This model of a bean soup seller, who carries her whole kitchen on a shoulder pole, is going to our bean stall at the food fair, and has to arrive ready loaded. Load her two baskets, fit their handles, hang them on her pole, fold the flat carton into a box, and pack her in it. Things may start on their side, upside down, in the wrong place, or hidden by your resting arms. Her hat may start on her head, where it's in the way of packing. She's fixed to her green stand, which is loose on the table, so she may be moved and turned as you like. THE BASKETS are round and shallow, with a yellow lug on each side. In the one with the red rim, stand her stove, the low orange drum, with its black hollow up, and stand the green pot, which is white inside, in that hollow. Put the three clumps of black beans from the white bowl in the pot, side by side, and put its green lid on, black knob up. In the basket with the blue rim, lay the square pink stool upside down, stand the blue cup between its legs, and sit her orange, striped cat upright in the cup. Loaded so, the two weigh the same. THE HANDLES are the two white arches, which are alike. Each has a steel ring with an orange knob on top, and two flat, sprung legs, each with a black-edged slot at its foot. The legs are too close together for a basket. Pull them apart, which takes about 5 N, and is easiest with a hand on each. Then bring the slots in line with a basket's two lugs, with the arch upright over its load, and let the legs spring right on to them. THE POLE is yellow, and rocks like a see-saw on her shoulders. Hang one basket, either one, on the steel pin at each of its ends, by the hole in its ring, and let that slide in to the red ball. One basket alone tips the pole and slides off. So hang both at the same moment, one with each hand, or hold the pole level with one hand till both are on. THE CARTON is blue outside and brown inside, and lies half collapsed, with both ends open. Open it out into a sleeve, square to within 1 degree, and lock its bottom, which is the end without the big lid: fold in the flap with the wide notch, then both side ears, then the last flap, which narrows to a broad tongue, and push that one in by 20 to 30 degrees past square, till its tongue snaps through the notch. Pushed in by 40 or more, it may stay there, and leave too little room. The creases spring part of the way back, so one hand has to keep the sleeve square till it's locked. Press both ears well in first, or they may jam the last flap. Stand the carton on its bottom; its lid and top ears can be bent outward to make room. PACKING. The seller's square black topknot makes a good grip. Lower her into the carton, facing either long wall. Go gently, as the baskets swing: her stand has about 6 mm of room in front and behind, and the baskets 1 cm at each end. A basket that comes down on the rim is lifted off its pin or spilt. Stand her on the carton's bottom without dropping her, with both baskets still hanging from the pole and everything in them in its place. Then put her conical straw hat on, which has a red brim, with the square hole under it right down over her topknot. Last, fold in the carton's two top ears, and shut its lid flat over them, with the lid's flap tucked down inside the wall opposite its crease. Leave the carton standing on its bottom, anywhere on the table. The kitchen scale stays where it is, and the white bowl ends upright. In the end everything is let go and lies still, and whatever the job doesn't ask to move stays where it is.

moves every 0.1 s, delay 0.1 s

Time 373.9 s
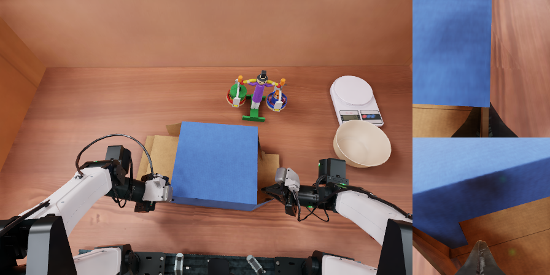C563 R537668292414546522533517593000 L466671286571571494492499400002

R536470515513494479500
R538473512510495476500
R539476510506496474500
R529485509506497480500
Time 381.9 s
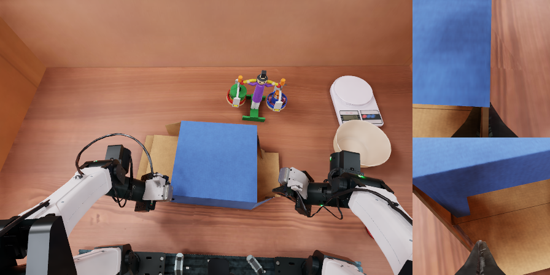C563 R544665290428567518529507595000 L466671286571571495493499400002

R516506483503481484500
R512511475502485487500
R503518468501490492500
R495523462501494495500
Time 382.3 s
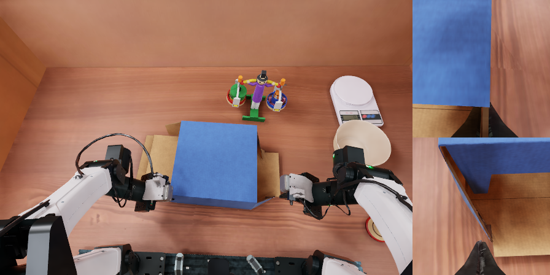C563 R547665285436577507513502599000 L466671286571571495493499400002

R486531469499497498500
R481535482
R481530495495499500500
R483524500491502501500
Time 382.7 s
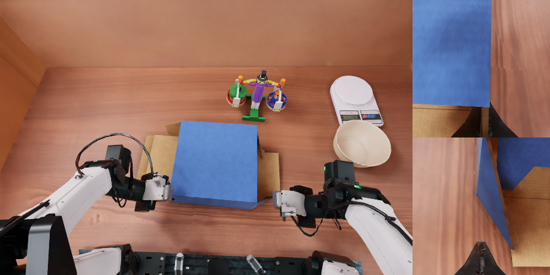C563 R545672280439579510508494600000 L466671286571571495493499400002

R486518508491503501500
R487513512491502501500
R484508516493502501500
R480503521496502501500
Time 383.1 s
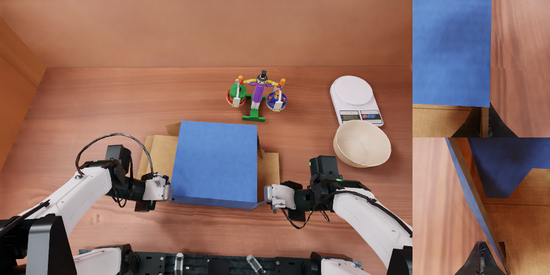C563 R541677284438578506508499600000 L466671286571571495493499400002

R475502518497502501500
R472501516496502501500
R470501510496502501500
R468500507496502501500
